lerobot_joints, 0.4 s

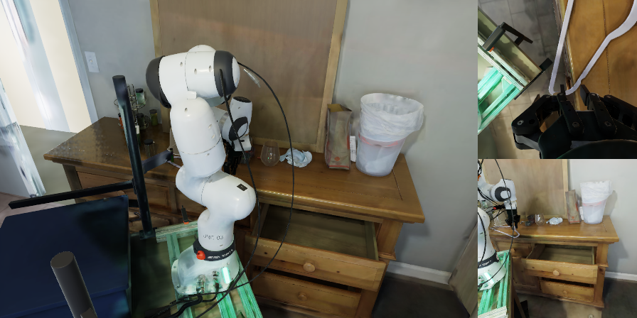R joints 36 -16 29 -159 25 144 89, 151 351 65, -10 8 -99, 69 72 -1, 32. Camera -153 -713 817, 26 81 -52, 95 -30 0
{"j1.pos": 36.4, "j2.pos": -15.9, "j3.pos": 29.4, "j4.pos": -158.8, "j5.pos": 25.1, "j6.pos": 143.9, "j7.pos": 89.4, "grip.pos": 37}

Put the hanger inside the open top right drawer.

{"j1.pos": 34.7, "j2.pos": -14.2, "j3.pos": 45.6, "j4.pos": -157.9, "j5.pos": 17.6, "j6.pos": 146.6, "j7.pos": 122.6, "grip.pos": 37}
